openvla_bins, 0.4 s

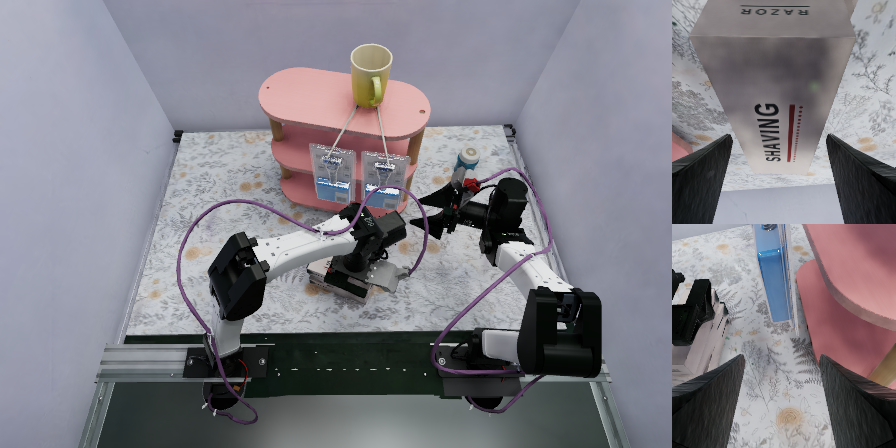R 196 -32 884, -93 -26 25, 36 -79 50, 60. L 6 110 921, -5 46 89, -38 81 -44, 76. Camera 949, -2 -51 -86

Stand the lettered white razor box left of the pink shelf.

128 128 128 128 129 129 168 127 128 128 128 128 128 211
